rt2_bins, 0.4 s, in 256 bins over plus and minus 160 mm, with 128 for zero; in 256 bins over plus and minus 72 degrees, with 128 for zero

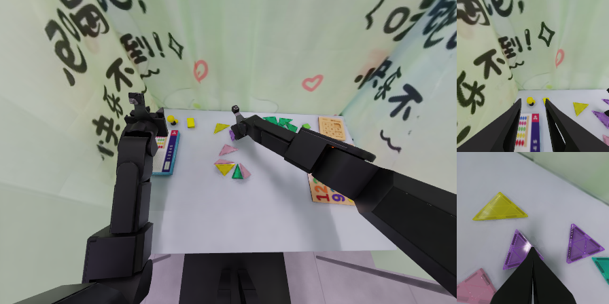R 666 -19 18, 46 24 -86, 48 -87 1, 0. L 572 266 255, 98 8 -20, 5 -99 -15, 40. Base. Camera 219 25 597, 50 1 -87, 0 -100 -1

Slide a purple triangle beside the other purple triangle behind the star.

0 142 124 132 129 127 129 255 128 128 128 128 128 128 155 128 128 128
